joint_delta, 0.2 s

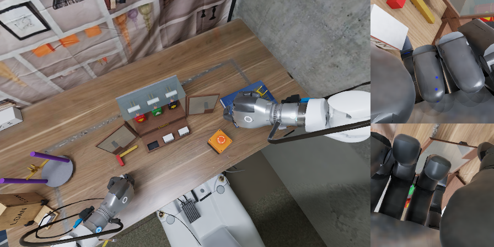R joints -59 -69 18 -130 -66 58 24, 482 -262 253, 65 -36 -67, -48 -88 -1, 42, tips -53 -133 240, -51 -188 240, -11 -127 172, 11 -127 167, 23 -134 139. L joints 60 63 12 -115 114 -38 21, 482 237 64, 79 20 -58, 24 -97 0, 41, tips -75 139 221, -76 194 222, -32 148 128, -13 151 125, 2 166 111. Camera 351 12 776, 29 -16 -94, -47 -88 0

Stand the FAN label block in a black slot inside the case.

R500500500500500500500501t500500500i500500500 L414457566511530460510459l500500500
